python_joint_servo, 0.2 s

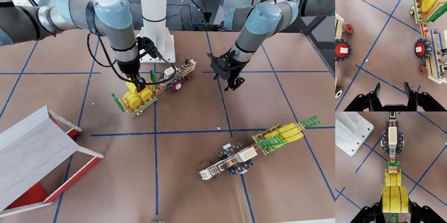R joints 36 -45 103 -109 115 -64, 444 -88 205, -2 0 -100, 80 60 -1, 61. L joints -42 -107 -116 -85 -118 3, 423 307 170, 0 0 -100, -88 -48 0, 74. Camera 803 5 700, -42 7 -90, 6 100 5
right.servo_j([0.629, -0.785, 1.796, -1.904, 2.005, -1.117])
right.gripper.move(0.061)
left.servo_j([-0.741, -1.860, -2.029, -1.477, -2.067, 0.049])
left.gripper.move(0.074)

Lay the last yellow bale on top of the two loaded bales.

right.servo_j([0.620, -0.801, 1.772, -1.859, 1.999, -1.131])
right.gripper.move(0.051)
left.servo_j([-0.740, -1.861, -2.029, -1.478, -2.067, 0.050])
